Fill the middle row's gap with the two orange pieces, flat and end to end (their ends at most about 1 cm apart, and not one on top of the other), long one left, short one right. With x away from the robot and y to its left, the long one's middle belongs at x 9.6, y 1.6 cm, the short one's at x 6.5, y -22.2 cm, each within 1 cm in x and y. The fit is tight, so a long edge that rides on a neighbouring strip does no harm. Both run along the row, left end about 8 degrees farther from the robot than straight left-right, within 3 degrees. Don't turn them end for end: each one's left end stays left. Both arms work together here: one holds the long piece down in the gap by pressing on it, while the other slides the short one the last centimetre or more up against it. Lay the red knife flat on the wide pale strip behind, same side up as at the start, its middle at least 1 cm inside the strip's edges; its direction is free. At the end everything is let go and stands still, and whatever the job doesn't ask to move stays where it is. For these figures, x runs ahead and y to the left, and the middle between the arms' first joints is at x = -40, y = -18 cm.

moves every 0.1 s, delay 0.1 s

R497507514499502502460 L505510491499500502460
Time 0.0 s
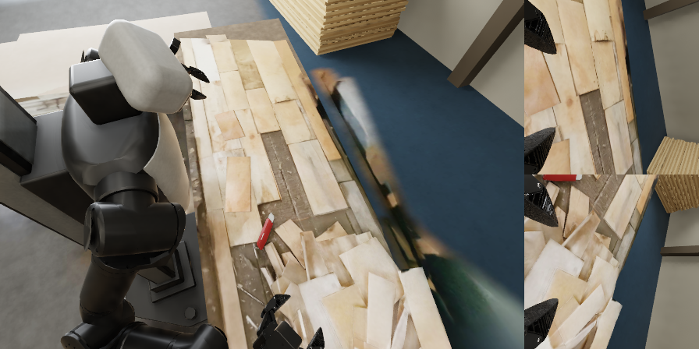C558 R533685264560558556570497428093e417668256 L452686468582557499498500400093e362669396

R494513529498505503460 L511519482498500505460
R488519548498506504460 L517530469496500508460
R486524558498508506470e475490510 L521537463496500509467e488490499
R484526565498508507485e481489502 L523539458495501509483e488490504
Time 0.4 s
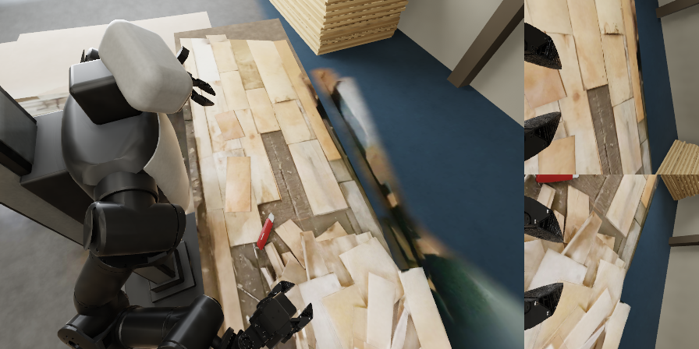C558 R531693278563563545560498420048e412668261 L458697460577564499501497400049e361668395

R481526566497506507493 L521540457494502510491
R483525566498506506500 L523539458495502509500
R484524568499507506500 L524538458495501509500
R484523569500507506500 L525537457495501509500e514509517
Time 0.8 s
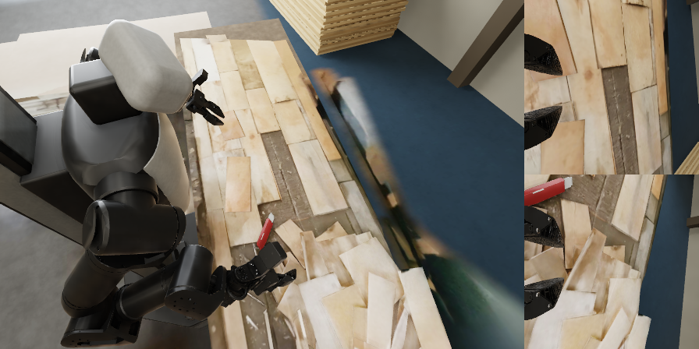C558 R524706301561572532548498412041e410668266 L465714445566575495503491400040e362668398

R484522570500507506500e514517533 L526536458495502509500e519511517
R479524566499507507500e514513523 L524538459495502509500
R474524564499507507500 L525538459495501509500
R466526555500507512500 L520531464496501508500
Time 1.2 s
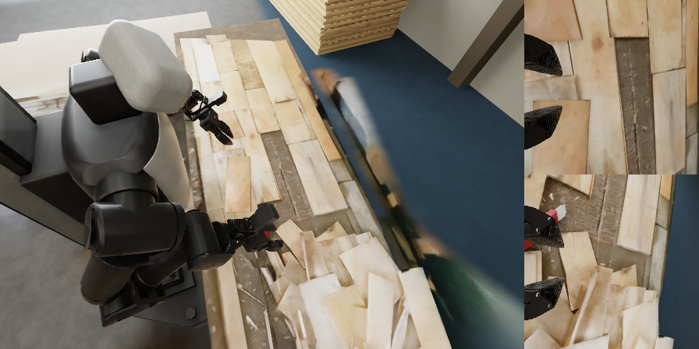C558 R518714323559577525540500408041e415673274 L473727431556582491504486401040e369672402

R456531555502506518500 L518524471497501506500
R445532554503506522500e521510504 L510513484498500503500
R436534552503506525500e515507504 L505504493
R429536550503506526500e508504505
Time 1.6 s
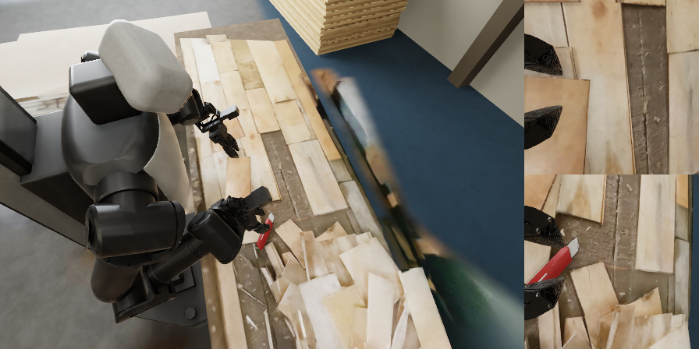C558 R506722340547585524533509406041e419676276 L478735422550585487504483402040e377677403

R430535546503504525500
R448525535503501517500
R465516526503502512500e503501501 Le497498504
R481509514501501507500e504501498 Le497498504
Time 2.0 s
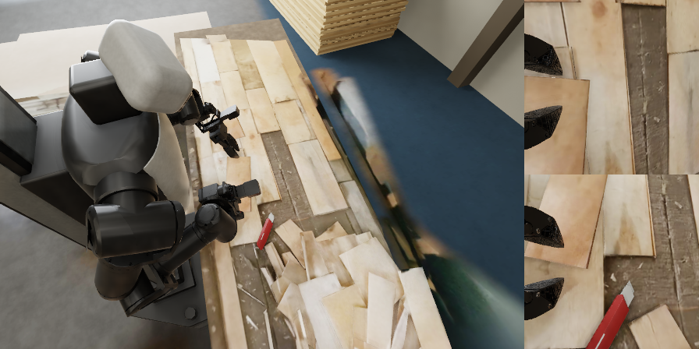C558 R481734358520594527521523405041e420677279 L479736421551585487505482402040e377677403

R494504503 L498500503
L499500502
L499499502
L499499502
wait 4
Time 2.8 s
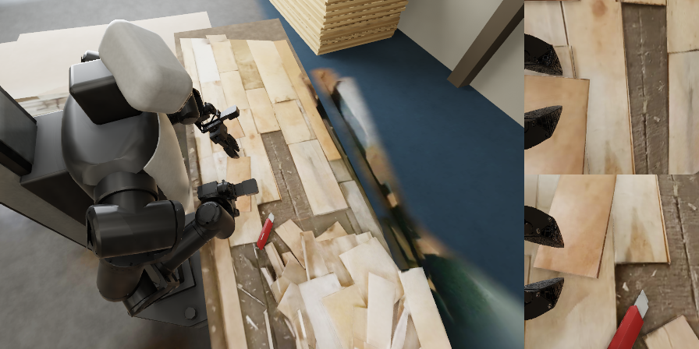C558 R480735359519595527521523405041e421677279 L479735422550585487505483402040e377676403

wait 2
R500510502 L500511500
R501521505500502500500 L500521501
R500519503e513502487 L498521500
R499512502e517503483 L499514499
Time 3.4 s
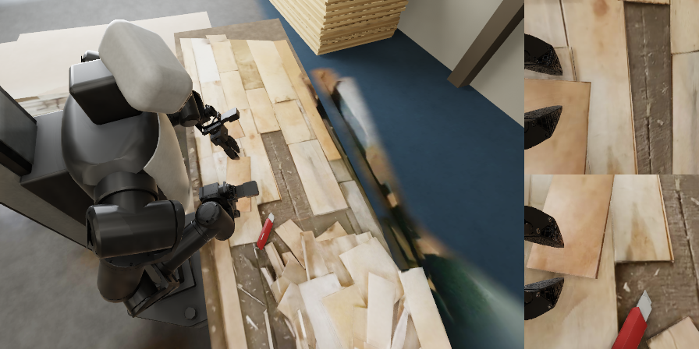C558 R480741360519595526518523404041e423677277 L478741423551585488505483402040e376676403

R500508500 L500509498
R500506501 L500507498
R500503500e509501492 L500504498e497498503
R500503499e508501492 L500502498e497498504
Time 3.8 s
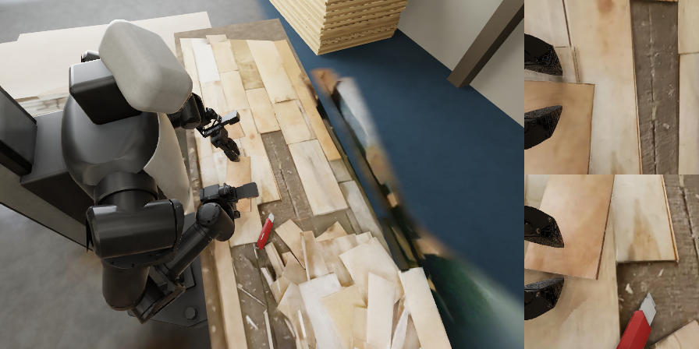C558 R480743361519594527519523405041e426678274 L479743423551585488505483402040e376676402

R499503498 L499502500
R499503498
R499503498
R499503498
R499503498
R500503498
R500503498
R499503498
R499503498
R499503498
R499503498
R499503498 L499502500
R499503498 L499503500
R499503498 L499503500
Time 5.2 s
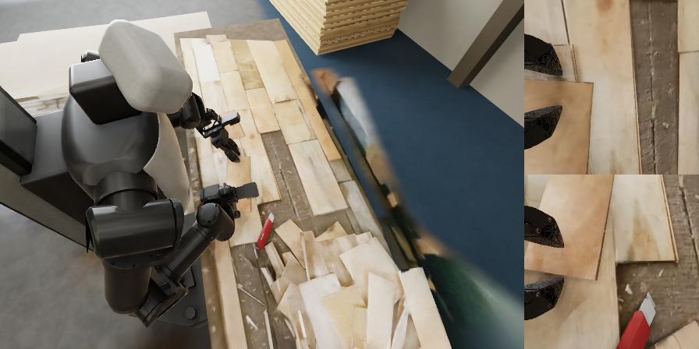C558 R480743361519594527519523405041e428678272 L479743423551585487504483402040e376676403

R499503498 L498502499
R499503498 L498502499
R499503498 L498502499
R499503498 L498502499
R499503498 L498502499
R499503498 L498502499
R499503498 L498502499
R499503498 L498502499
R499503498 L498502499
R499503498 L498502499
R499503498 L498502499
R499503498 L498502499
R499501499 L498501498
R499499500 L498500497
R499500504e513502494 L498500494
R499500507e518503493 L499500491
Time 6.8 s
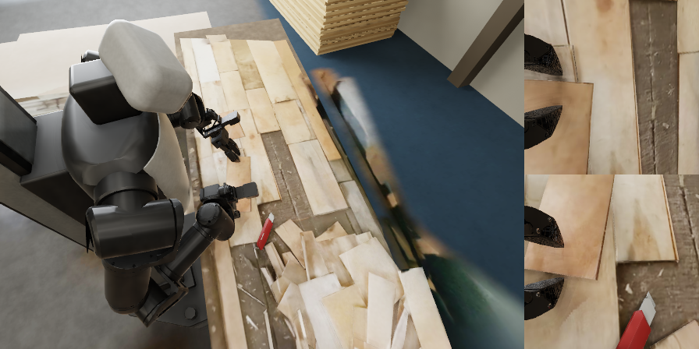C558 R480743361519595526518523404041e429678272 L479743423551585488505484401040e376676403

R500500507 L500500489
R499500506 L500500489
R499500504 L500500492e496498504
R499499503e513501493 L500500493e496498506
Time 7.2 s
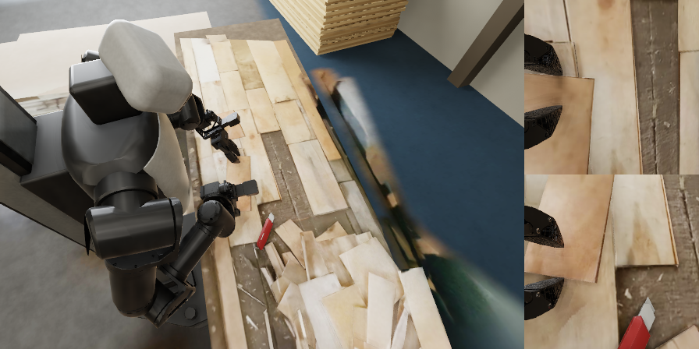C558 R480743362520595526519522404041e433679271 L479743421551586489506484401040e376676402

R499494503e515501491 L499494493
R499489503 L500489493
R500482504 L502482495
R500477505 L504478495
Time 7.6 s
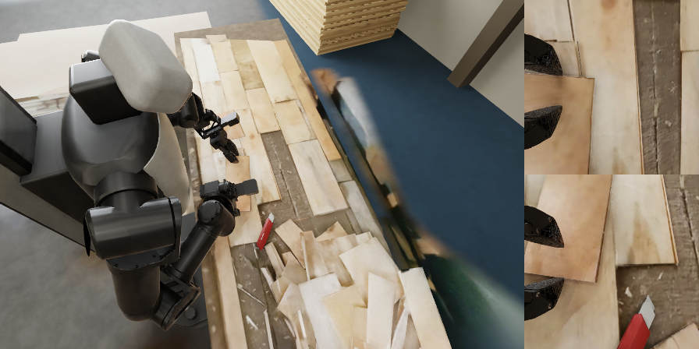C558 R480741362519595524519521404042e437679269 L477742421549586489506484401040e375676404

R501484505 L505484496
R501492506e506500498 L505492496
R500496505e506500497 L503497495
R500497504 L503497495
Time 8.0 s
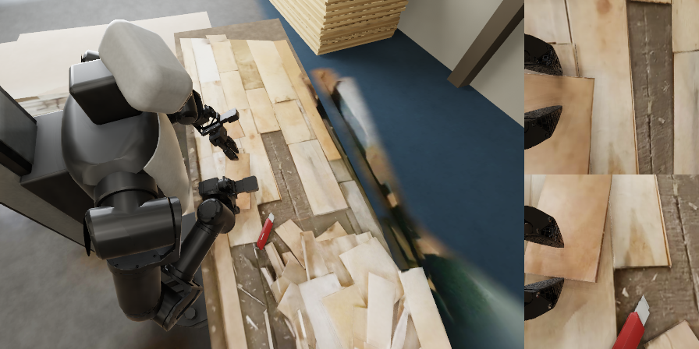C558 R480737362519595525519521404042e438679269 L478738421550586489506484401040e376676405

R499497504 L503497494
R499497504 L503497494
R499497504 L503497495
R499497504 L503497495
R499497504 L503497494
R500497503 L503497494
R500498503 L504497494
R500499502 L504497493
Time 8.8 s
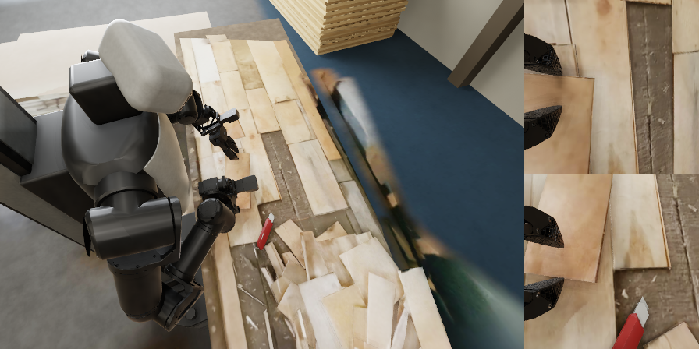C558 R480736362519595525519522404042e438679268 L478738421550586489506484401040e376676405

R500499502 L503497493
L503497493
L503497493
L503497493
L503497493
L503497493
L503498493
L502499493
L502499493
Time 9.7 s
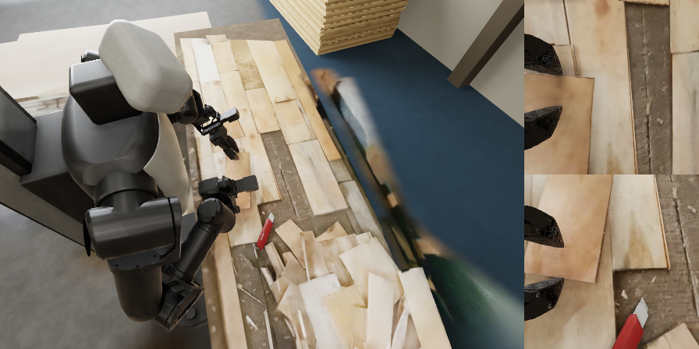C558 R480736363519595526519522404042e440680270 L478737421550586489506484401041e377676405

R510499509501499500500 L509499502
R520500517501498500500 L517499510498499499500
R533499527500496499500 L526499519498497499500
R539500532500496499500e549505529 L532500523498496499500
R544499535500496499500e555501529 L536499526499496499500
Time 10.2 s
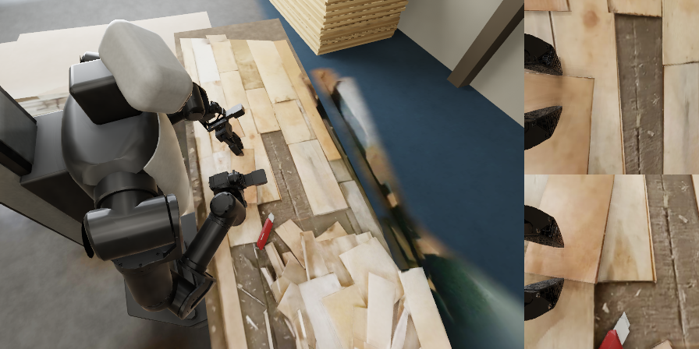C558 R491737372518595527523523405042e450681278 L487737431551586492510485402041e386678409

R543499534500495499500 L535499525498497499500
R543498535500495499500 L535499526498497499500
R542499535500495500500 L535499526498496499500
R542499535501496500500e551482529 L535500526499496499500
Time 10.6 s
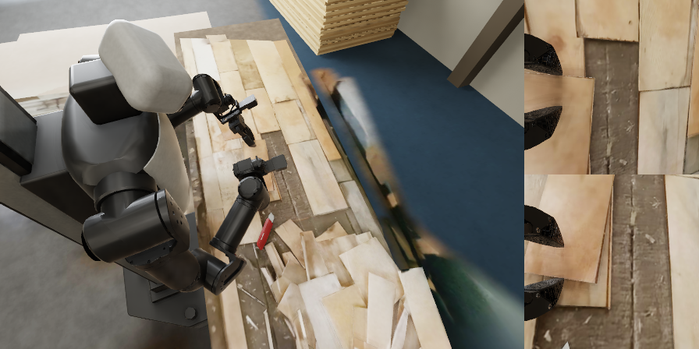C558 R508737385516595527530521407042e470679290 L500738444551586495517484403041e400679416

R541500534501496500500e551477527 L534501525499497499500
R535504527500495499500 L529505518498498499500e527494515
R528507522500497499500 L524508514498498499500
R519507518500498500500 L517508509
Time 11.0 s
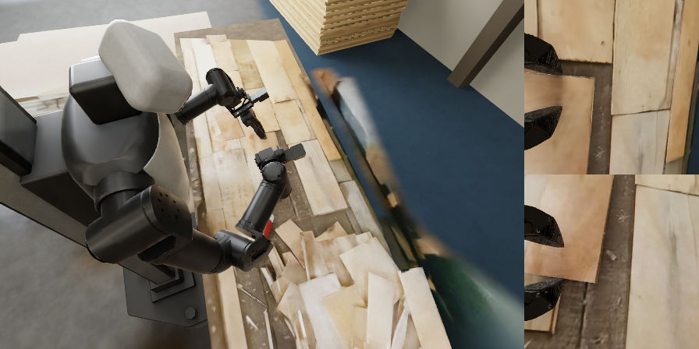C558 R522739397515594529535523409042e485671300 L511740454552585497522484404041e411678421

R515506514499498500500e522483513 L515507506499499500500
R508502508e516488506 L510504500
R503500502 L506501494
L503500492
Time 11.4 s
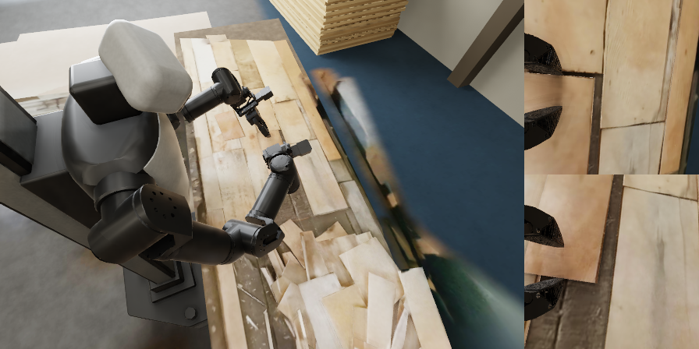C558 R526741400515595529536522409042e491667305 L513742458552586499524484404041e415677423

L503500492
L503500492
L503500492
L503500492
L503500492
L503500492
L503500492
L503501492
L503501492
L503500493
R508501503500498500500 L509501495499499500500
R516502506500496500500 L514501497499497500500
R518501506 L515502497
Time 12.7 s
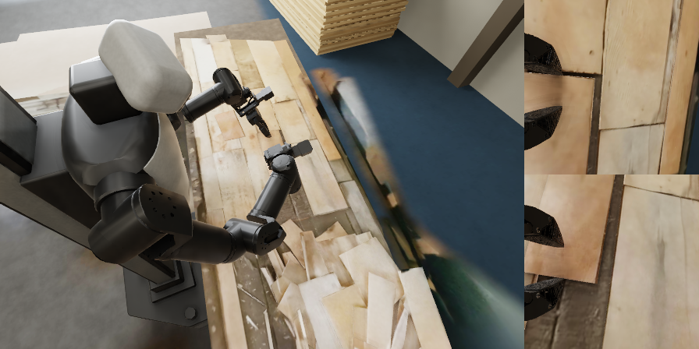C558 R529742401513595529539522410042e493665306 L516742458551586500526485405041e417677422

R513502506 L512503497
R505504504e510490502 L508504496
R501505502e510492498 L505503494
R501504499 L504502492e498499503
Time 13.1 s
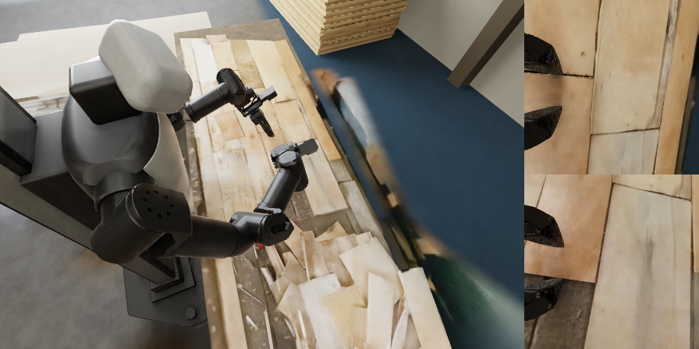C558 R532743402513595529539522411042e496661309 L518743460551586501527485405041e420676422

L504502492e497499504
R500501498 L502501496
R500501497 L501500501
R501500493 L500499502
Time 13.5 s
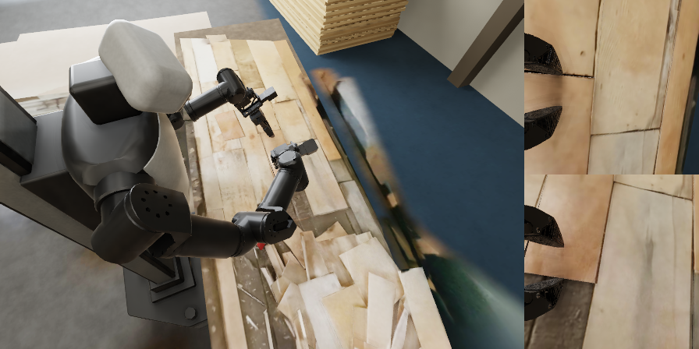C558 R532743402514595529540522411042e498660308 L518744460552586500527484405041e419676424

R502500489e508497486 L501498503
R504500487e510496486 L501497501
R507500487 L501496502
R506500491 L500497503
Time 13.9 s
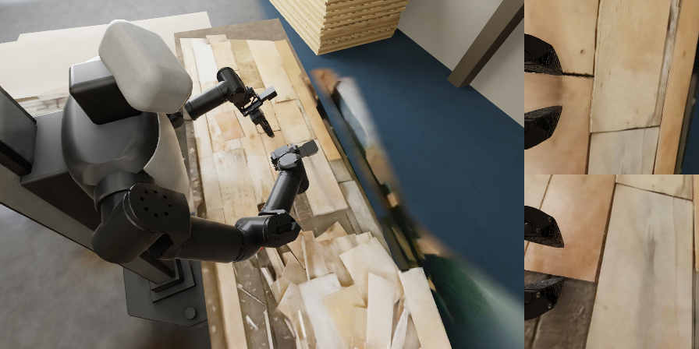C558 R532742401512594531540524411041e500659305 L518743459552586498526482405040e419675425

R505502492 L500498504
R504502493 L500499504
R504503493 L500499504
R504503493 L500499504
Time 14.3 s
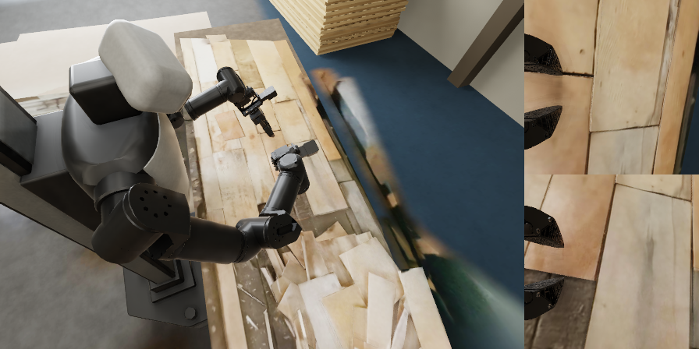C558 R532741400513594531540524411041e500659304 L518743460552585498526482405040e419675425

R504503493 L500499504
R504503493 L500499504
R504503493 L500499503
R504503493 L500500503
R503503495
R502502497
R502501498
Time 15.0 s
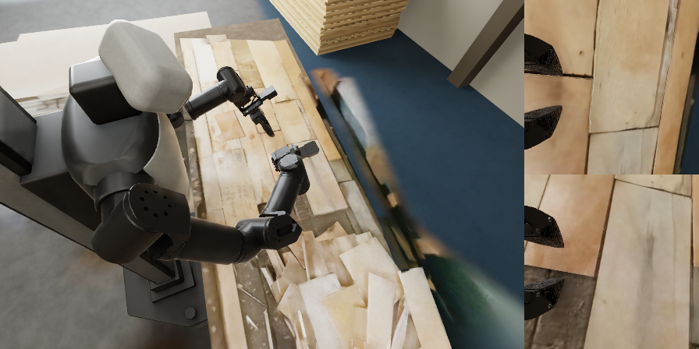C558 R532742399513595530540523411041e500659304 L518743460552586498526483405040e419675425

R502501498
R501501498
R501501498
R502501499
R502500499
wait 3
R501492499500500500521 L499491500
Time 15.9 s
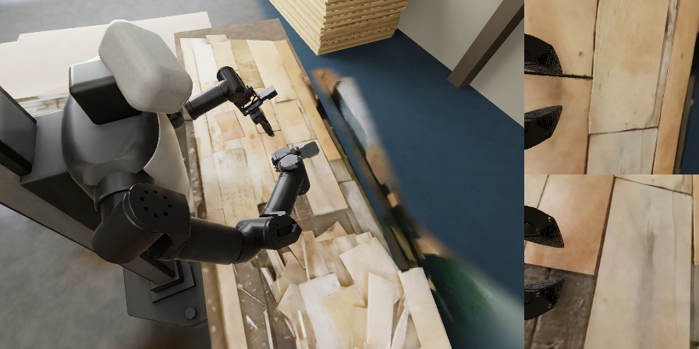C558 R533742399513595530539522411041e500660302 L518743460552586499526483405040e418675425

R500485499500500500521 L499483500
R493484480501494496515 L480484513500499498500
R485487460502489493506 L460490525
R481494446501487492500 L444499533501497500500
